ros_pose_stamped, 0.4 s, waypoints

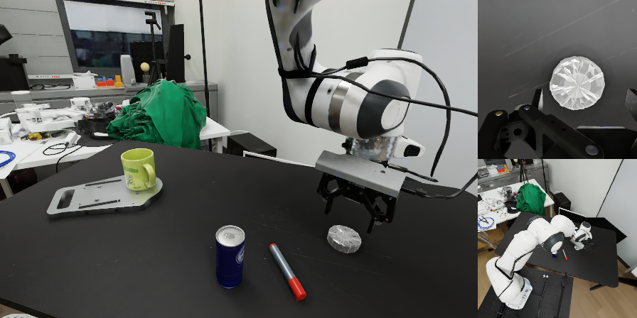R 510 -425 60, -1 1 -100, 50 86 0, 88. Camera 43 -263 408, 89 17 -43, 20 -98 3
pose: {position: {x: 0.5097, y: -0.4247, z: 0.0596}, orientation: {x: -0.261, y: -0.965, z: -0.003, w: 0.007}}
gripper: {position: 0.0882}

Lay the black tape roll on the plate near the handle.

pose: {position: {x: 0.5142, y: -0.4300, z: 0.0253}, orientation: {x: -0.260, y: -0.966, z: -0.001, w: 0.002}}
